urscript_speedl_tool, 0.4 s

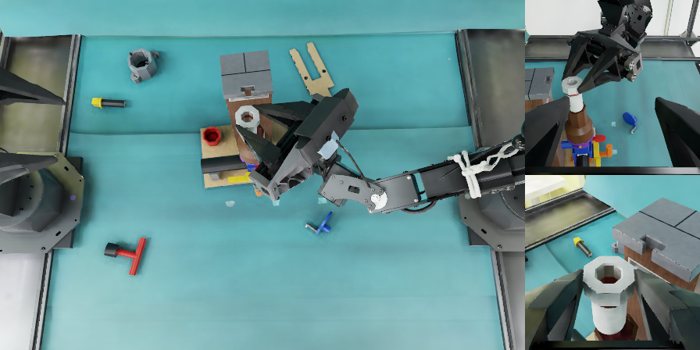R -28 524 225, -78 21 59, 61 5 79, 33. L -233 380 156, 99 14 0, 0 -1 -100, 59. Camera 784, -2 96 26, 100 2 0

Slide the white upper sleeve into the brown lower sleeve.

speedl(in_tool([0.002, 0.014, -0.010, -0.04, -0.08, -0.07]), a=5) # right
rq_move(255) # right
speedl(in_tool([0.000, 0.000, 0.000, 0.00, 0.00, 0.00]), a=5) # left
rq_move(27) # left
